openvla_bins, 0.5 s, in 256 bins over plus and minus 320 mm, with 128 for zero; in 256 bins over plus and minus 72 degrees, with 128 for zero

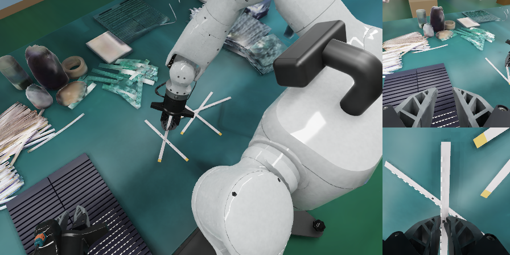R -86 7 865, -25 72 65, 96 25 9, 9. L -259 186 521, -32 -34 88, 92 -35 20, 19. Camera 798, 0 -51 -86

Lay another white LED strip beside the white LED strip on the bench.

127 132 131 146 105 81 0 128 128 128 128 128 128 58
